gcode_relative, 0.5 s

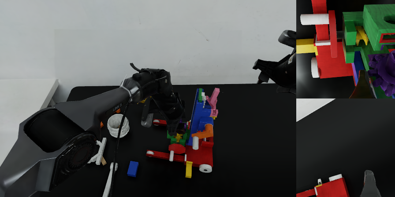R 391 -299 278, 50 -11 -86, -48 -86 -17, 45. L 371 -62 131, 6 -38 -92, 98 -17 14, 51. Camera 20 25 635, 68 3 -73, -1 -100 -4

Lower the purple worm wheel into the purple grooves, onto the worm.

T1 G91 G1 X0.0 Y0.0 Z0.0 A0.0 B0.0 C0.0 S45.3
T2 G91 G1 X-0.2 Y0.4 Z-8.6 A0.0 B0.0 C0.0 S10.7
